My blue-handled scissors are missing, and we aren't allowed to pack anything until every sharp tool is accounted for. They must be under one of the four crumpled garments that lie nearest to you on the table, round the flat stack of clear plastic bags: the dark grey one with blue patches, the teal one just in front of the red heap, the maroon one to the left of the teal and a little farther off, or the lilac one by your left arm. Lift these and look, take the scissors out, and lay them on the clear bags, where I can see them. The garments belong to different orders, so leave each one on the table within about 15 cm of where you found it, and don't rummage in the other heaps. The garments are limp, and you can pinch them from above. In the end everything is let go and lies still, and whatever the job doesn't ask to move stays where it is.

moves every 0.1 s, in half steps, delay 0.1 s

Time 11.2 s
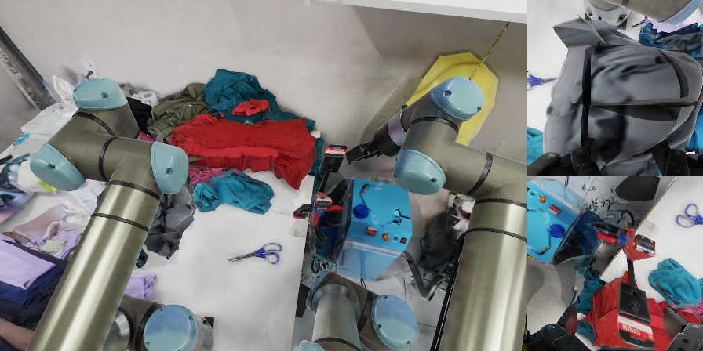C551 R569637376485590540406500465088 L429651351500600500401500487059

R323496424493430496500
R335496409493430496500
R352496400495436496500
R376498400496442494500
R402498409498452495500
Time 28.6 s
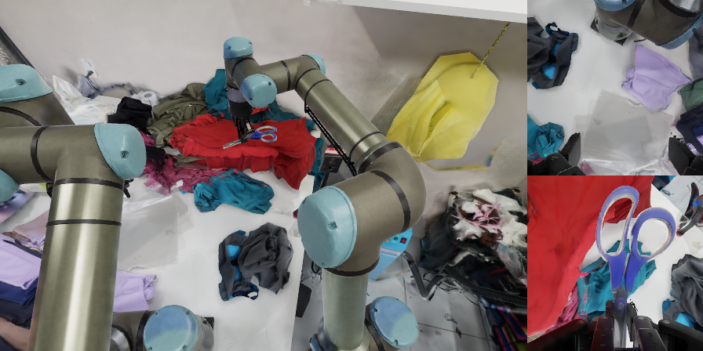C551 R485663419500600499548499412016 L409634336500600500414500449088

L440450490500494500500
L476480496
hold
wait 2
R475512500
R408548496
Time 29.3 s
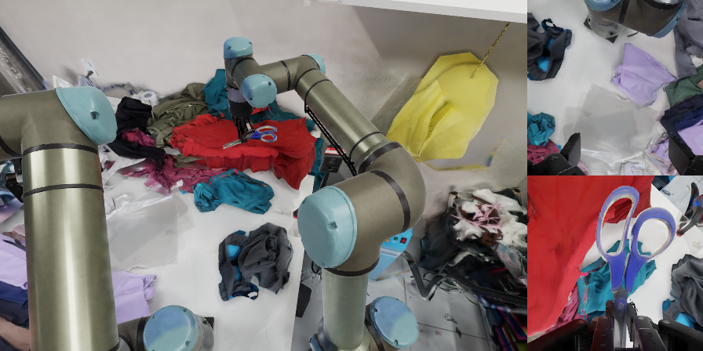C551 R485663419500600499548499412016 L399627335500600500416500446088

R316600481
R232654448
R309612453
R287638418
R255672371
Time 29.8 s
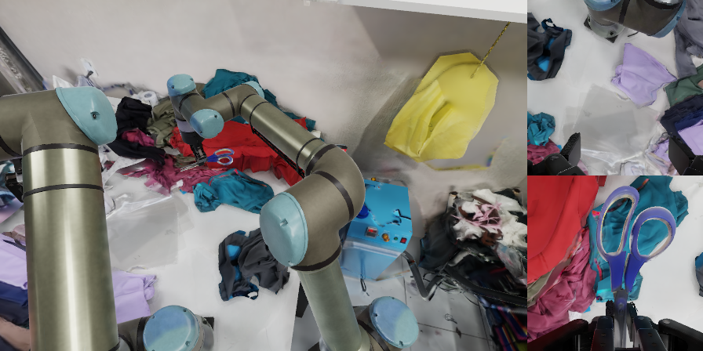C551 R444687411500600499548499412016 L399627335500600500416500446088

R283652381
R312652359
R321658337
R348638352
R399606381
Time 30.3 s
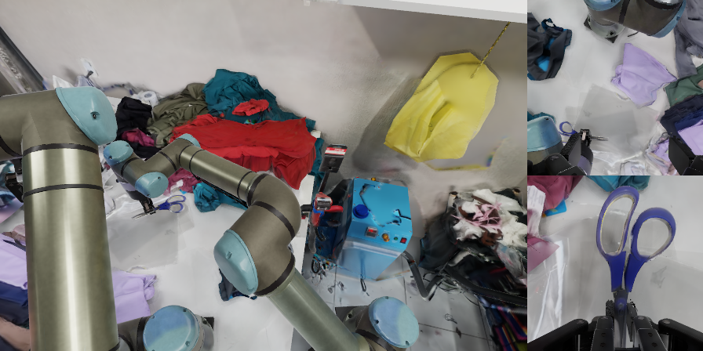C551 R396724379500600499548499412016 L399627335500600500416500446088

R437570419
R448558431
R489512483
hold
hold
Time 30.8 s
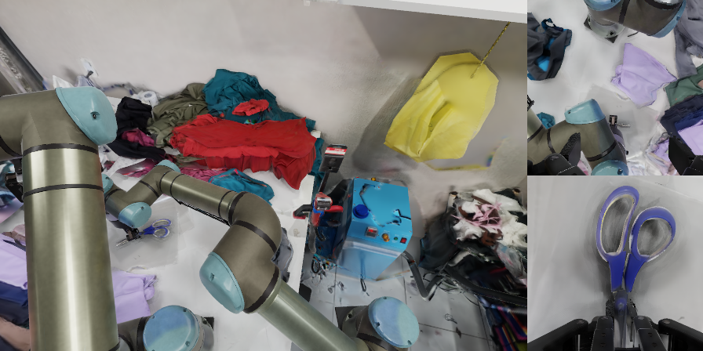C551 R385736365500600499548499412016 L399627335500600500416500446088

hold
R498500499
R498502499
R498504499
R500506500
R501508498
R501510498
R500510500
R500510500
R500508500
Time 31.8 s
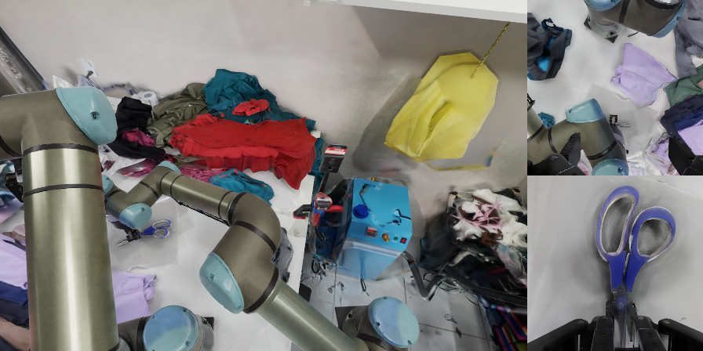C551 R385737365500600500548500412016 L399627335500600500416500446088

R501510498
R501510498
R501510498
R500510500500498500490
R500508500
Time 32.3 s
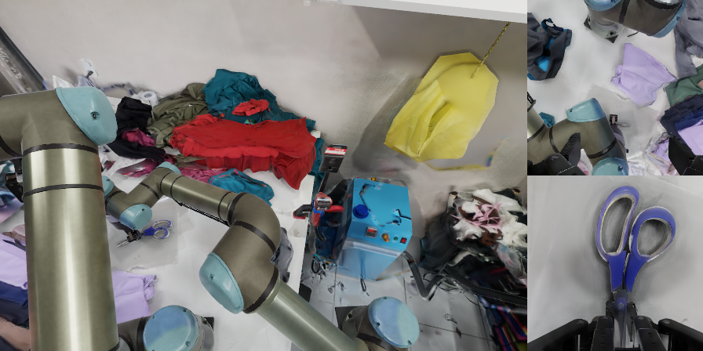C551 R385738365500600500548500412016 L399627335500600500416500446088

R500506500
R501504498
R501504498
hold
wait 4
R500500500500500500529
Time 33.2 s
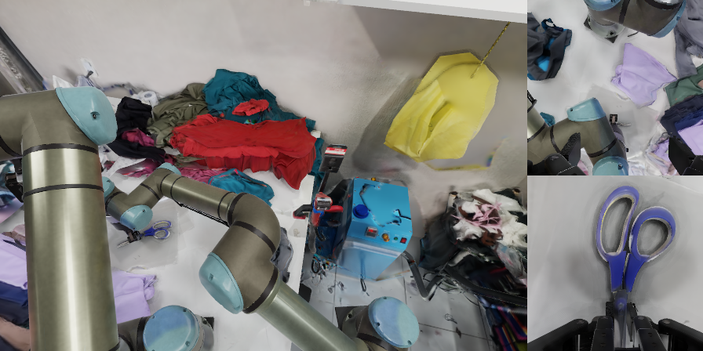C551 R385739365500600500548500412016 L399627335500600500416500446088

R500500500500500500529
R500498500500500500529
R500496500500500500518
R508452503500500500505
R511408506
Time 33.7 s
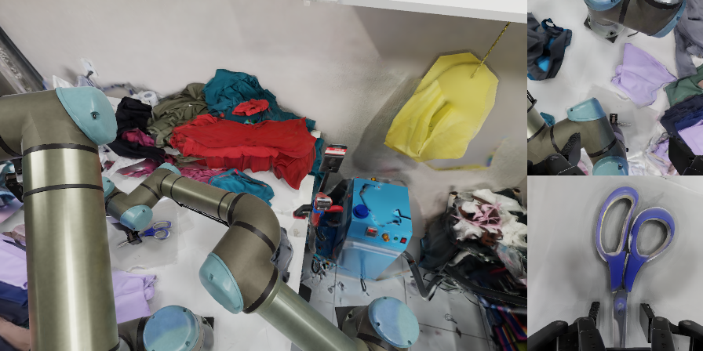C551 R385739364500600499548499412044 L399627335500600500416500446088

R535384522
R556394534
R578406544
R579408542
R580410544
